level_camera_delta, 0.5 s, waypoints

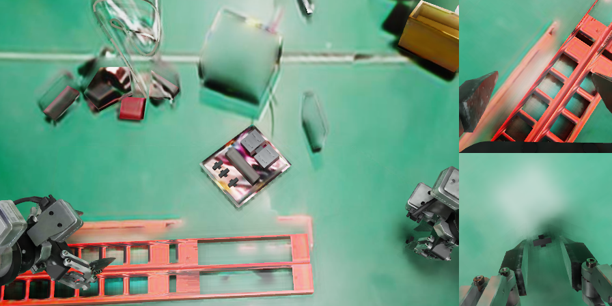R 305 960 232, -19 98 11, 50 0 87, 34. L -200 875 214, 45 82 34, 62 -1 -79, 88. Camera 991, 0 93 37, 100 0 0

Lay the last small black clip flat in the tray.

R502518498499489499496 L500500500500500500501
